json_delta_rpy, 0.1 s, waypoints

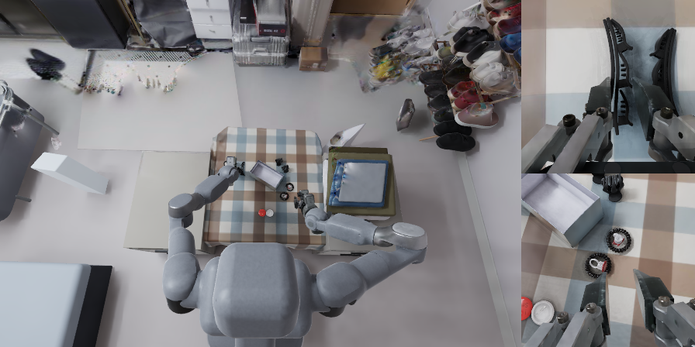R 428 -207 182, 55 15 -82, 26 -97 0, 25. L 643 156 33, 47 -1 -88, -2 -100 1, 20. Camera 63 1 1528, 34 0 -94, 3 -100 1

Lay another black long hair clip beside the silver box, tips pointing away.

{"right": {"position": {"x": -0.1, "y": 0.0, "z": 0.0}, "rotation": {"roll": -0.2, "pitch": -0.2, "yaw": 0.4}, "grip": 0.27}, "left": {"position": {"x": -0.2, "y": -0.1, "z": -11.7}, "rotation": {"roll": 0.3, "pitch": 0.0, "yaw": 0.0}, "grip": 0.08}}
